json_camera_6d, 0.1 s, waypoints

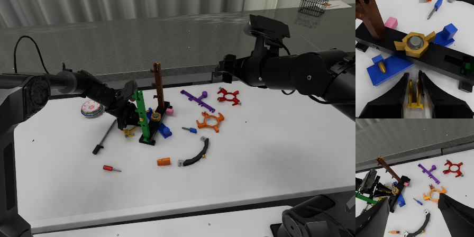R 123 -101 543, -37 -9 92, 92 7 38, 64. L -119 9 804, 73 45 51, 8 69 -72, 13. Camera 582, -4 -72 -70
{"right": {"position": [0.123, -0.101, 0.543], "rotation": [0.099, -0.994, -0.055, 0.924, 0.072, 0.377], "gripper": 0.064}, "left": {"position": [-0.119, 0.009, 0.804], "rotation": [0.677, -0.567, -0.468, 0.078, 0.688, -0.721], "gripper": 0.013}}

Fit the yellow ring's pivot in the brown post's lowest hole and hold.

{"right": {"position": [0.081, -0.127, 0.533], "rotation": [0.335, -0.942, 0.002, 0.792, 0.283, 0.541], "gripper": 0.064}, "left": {"position": [-0.122, -0.011, 0.793], "rotation": [0.673, -0.577, -0.463, 0.086, 0.683, -0.726], "gripper": 0.000}}
